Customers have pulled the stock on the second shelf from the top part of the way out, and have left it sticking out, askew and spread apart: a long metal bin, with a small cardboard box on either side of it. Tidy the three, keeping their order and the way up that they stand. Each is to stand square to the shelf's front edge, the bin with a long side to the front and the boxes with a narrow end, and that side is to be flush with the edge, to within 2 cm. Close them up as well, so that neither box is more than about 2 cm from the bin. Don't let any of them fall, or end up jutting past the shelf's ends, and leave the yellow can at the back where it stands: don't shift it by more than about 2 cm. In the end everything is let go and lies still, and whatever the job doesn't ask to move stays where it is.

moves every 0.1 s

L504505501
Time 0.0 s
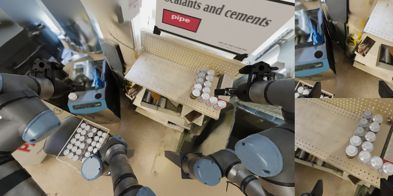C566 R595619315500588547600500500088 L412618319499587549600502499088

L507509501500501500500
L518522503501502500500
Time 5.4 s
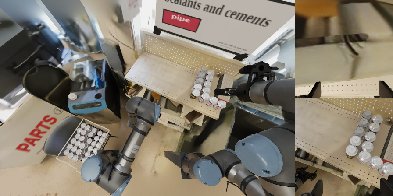C566 R595619315500588547600500500088 L524790346530571564590500457088

L515497530
L515497531
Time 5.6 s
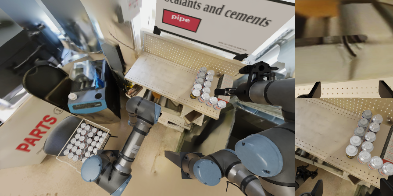C566 R595619315500588547600500500088 L525791349530571564590500457088

L516497532
L516497533
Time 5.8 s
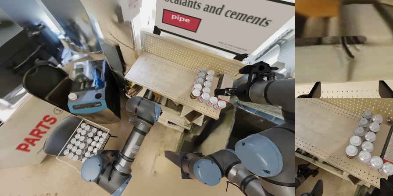C566 R595619315500588547600500500088 L527791352530571564590500457088

L515497531
L513497528
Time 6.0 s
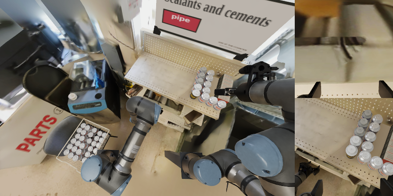C566 R595619315500588547600500500088 L529791356530571564590500457088

L510497521
L506497514
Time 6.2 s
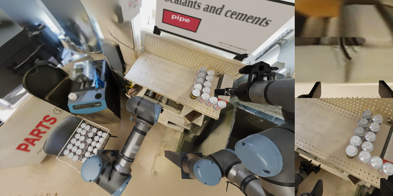C566 R595619315500588547600500500088 L530791358530571564590500457088

L504497509
L502497506
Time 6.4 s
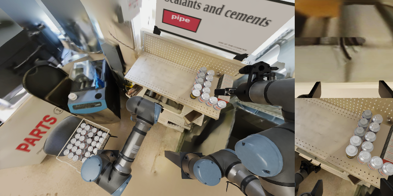C566 R595619315500588547600500500088 L530791359530571563590500457088

L501497504
L501497503
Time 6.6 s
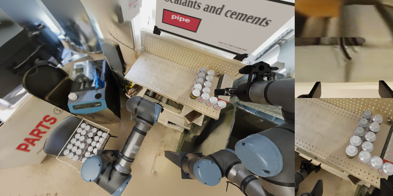C566 R595619315500588547600500500088 L531791360530571564590500457088

L501497503
L501497503
L500495497500500499500
L498493492499499498500
L497487476497497494494
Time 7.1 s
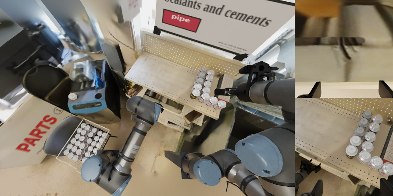C566 R595619315500588547600500500088 L530790359531571563590499457088

L496482462495495491494
L506476443492492485487
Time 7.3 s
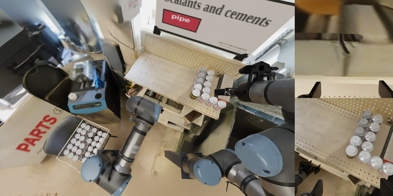C566 R595619315500588547600500500088 L530789355532571563591495459085

L516472428489489480487
L536472422485486475484
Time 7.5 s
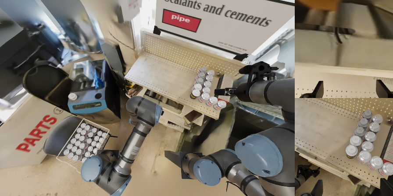C566 R595619315500588547600500500088 L532786347535571561592487463078

L554473420483484473484
L570477423480483472482
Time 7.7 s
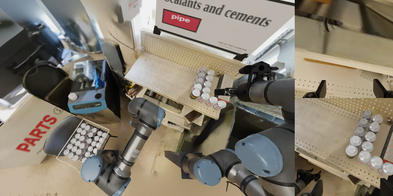C566 R595619315500588547600500500088 L537783337539571559592474471070

L582480426479482472483
L588482428477482472482
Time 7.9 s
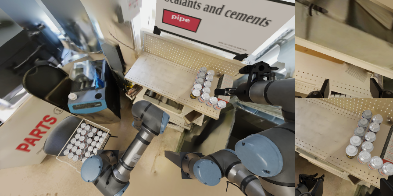C566 R595619315500588547600500500088 L547780328543571556590461480062

L592484430476482473483
L594484431475482474482
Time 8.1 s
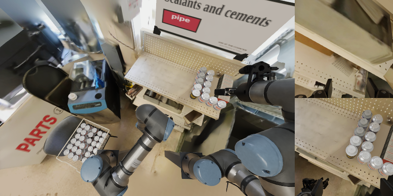C566 R595619315500588547600500500088 L558779320547571552586449491053

L595484431474482475483
L594484432474482476483
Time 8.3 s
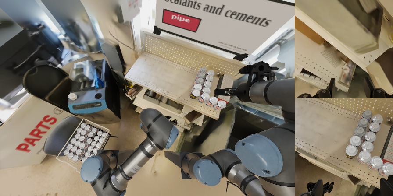C566 R595619315500588547600500500088 L569777312551571548580440504044

L593484433473482477484
L584485439475484480486
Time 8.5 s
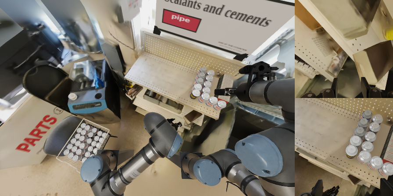C566 R595619315500588547600500500088 L580776304555571544573434516036

L576486446477485483487
L559489458482489487492
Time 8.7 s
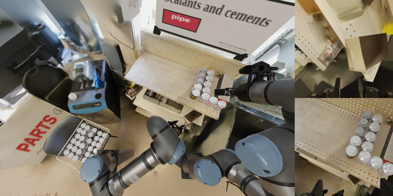C566 R595619315500588547600500500088 L590774297557571541566430527029

L545491468487492491493
L529493480492495494500
